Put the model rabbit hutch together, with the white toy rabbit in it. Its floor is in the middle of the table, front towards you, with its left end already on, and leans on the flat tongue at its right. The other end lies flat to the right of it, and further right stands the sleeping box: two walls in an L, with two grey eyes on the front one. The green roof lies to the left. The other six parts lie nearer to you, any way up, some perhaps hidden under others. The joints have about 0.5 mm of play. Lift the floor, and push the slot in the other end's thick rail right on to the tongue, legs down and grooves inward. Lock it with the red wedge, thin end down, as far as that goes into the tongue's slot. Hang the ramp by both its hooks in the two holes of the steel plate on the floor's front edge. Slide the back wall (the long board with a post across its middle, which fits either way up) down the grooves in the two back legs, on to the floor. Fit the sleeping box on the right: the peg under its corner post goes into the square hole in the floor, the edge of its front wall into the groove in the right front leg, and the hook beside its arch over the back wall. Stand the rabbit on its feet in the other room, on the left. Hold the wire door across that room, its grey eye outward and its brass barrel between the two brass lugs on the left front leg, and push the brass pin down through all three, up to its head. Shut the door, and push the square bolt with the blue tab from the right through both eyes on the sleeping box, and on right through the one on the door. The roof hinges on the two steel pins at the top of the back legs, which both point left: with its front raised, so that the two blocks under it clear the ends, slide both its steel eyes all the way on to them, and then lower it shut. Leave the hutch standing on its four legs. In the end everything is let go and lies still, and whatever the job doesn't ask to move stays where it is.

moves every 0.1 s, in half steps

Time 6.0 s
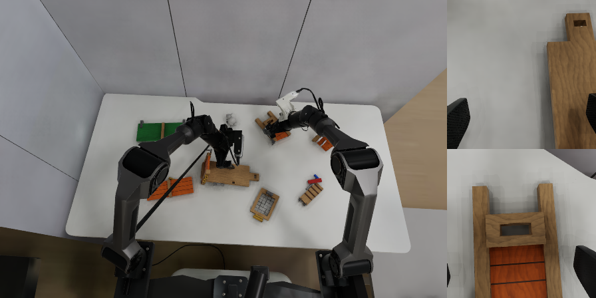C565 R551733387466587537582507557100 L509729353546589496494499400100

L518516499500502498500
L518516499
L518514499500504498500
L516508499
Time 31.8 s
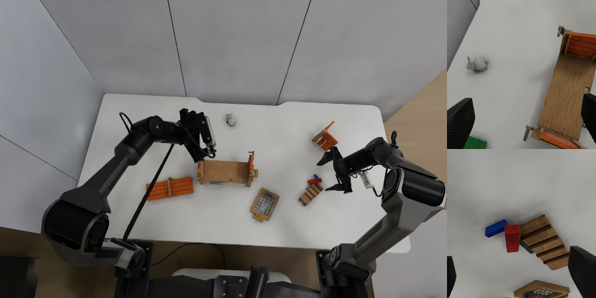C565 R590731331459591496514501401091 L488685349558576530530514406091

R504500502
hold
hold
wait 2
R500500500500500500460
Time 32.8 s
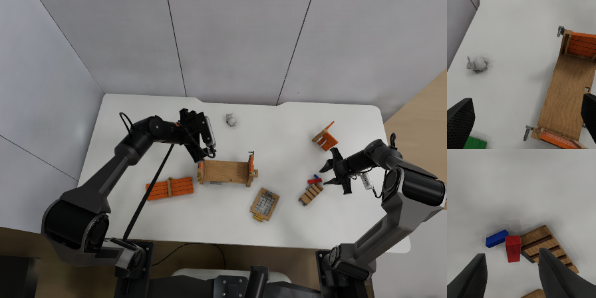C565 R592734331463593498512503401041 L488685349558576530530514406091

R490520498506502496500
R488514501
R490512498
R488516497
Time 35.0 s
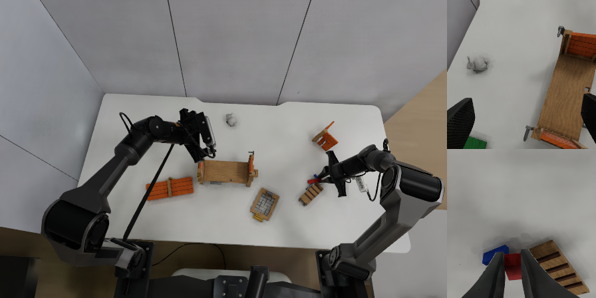C565 R590739331464593501511505401013 L488685349558576530530514406091

R500500500500500500495
hold
R500500500500500500504
hold
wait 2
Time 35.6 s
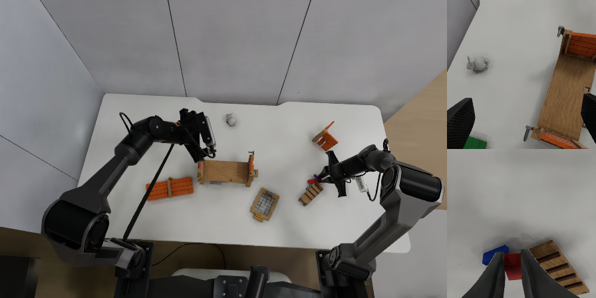C565 R590739331464593501511505401013 L488685349558576530530514406091

R500468498500500500490
R500436498
R504430498504490490490
R512440497505478480490
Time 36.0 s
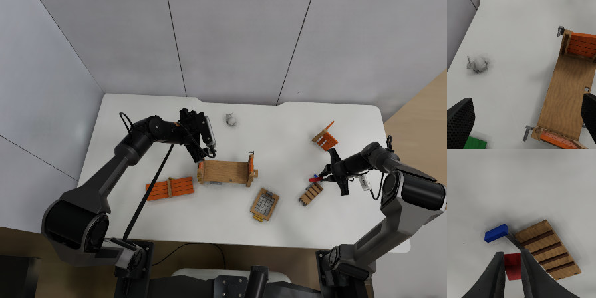C565 R590732330466594501514506401013 L488685349558576530530514406091

R520462501511470469490
R522478503512468467490
R525484511514466465490
R525488515516466465490
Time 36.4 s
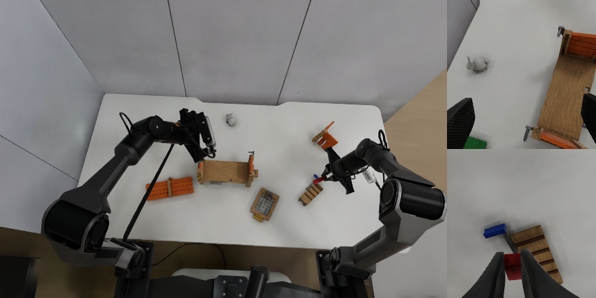C565 R592729330481598500534507406013 L488685349558576530530514406091

R523484521520466467490
R521482523521466469490
R517478529523464469490
R514476531523464469490
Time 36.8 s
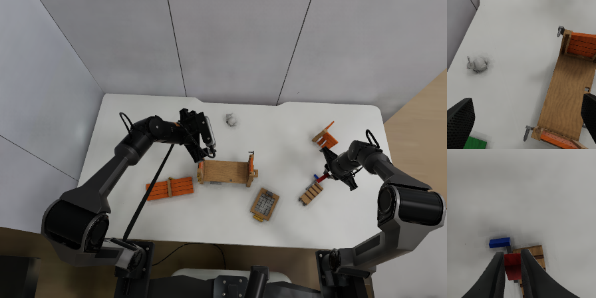C565 R594728332495600506552508415013 L488685349558576530530514406091

R508472536525464471490
R506468538525462473490
R500464540527462475490
R496462542527462477490
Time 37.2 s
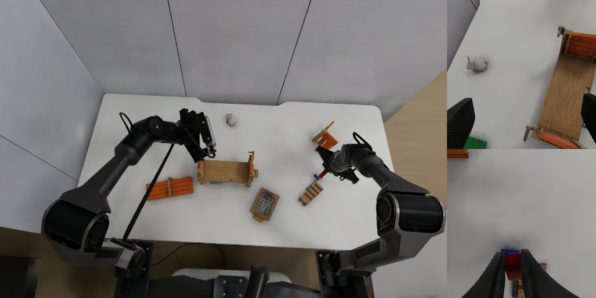C565 R594725338507598519572508431013 L488685349558576530530514406091

R488462543527462477490
R484460543529460479490
R478456543529460481490
R474454543529460481490
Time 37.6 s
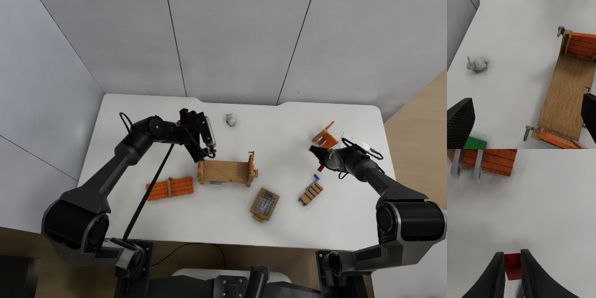C565 R590720343512593534586507450013 L488685349558576530530514406091

R466452542529458483490
R462452540529458483490
R456450536529458485490
R452448534529458487490
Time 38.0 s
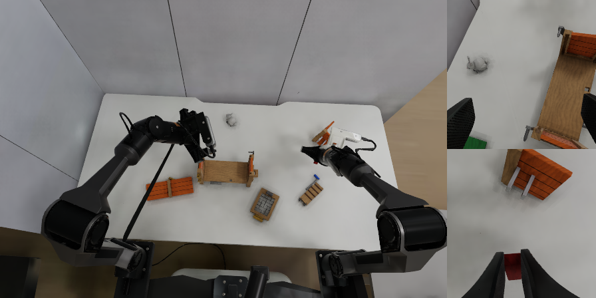C565 R585716348511588547595504470013 L488685349558576530530514406091

R445448531527458489490
R441448529527456489490
R437448523527454489490
R435448519528454491490
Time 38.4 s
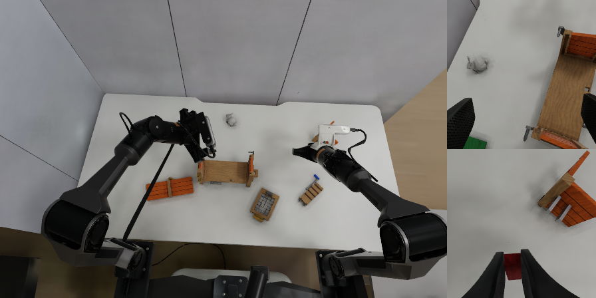C565 R574709351502580560600500498013 L488685349558576530530514406091

R431450513528454491490
R428450509526454491490
R428454505526454493490
R428458503524454493490
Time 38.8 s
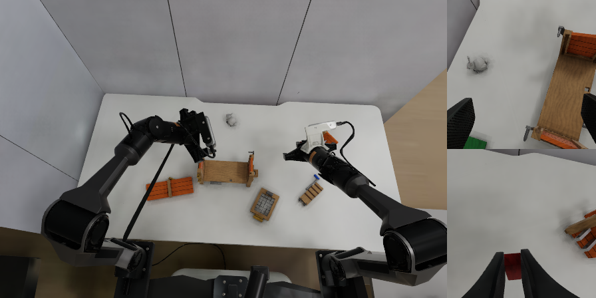C565 R563704352489573568597494523013 L488685349558576530530514406091

R430464501522452495490
R430470499522452495490
R432478497520450495490
R434484497520450493490
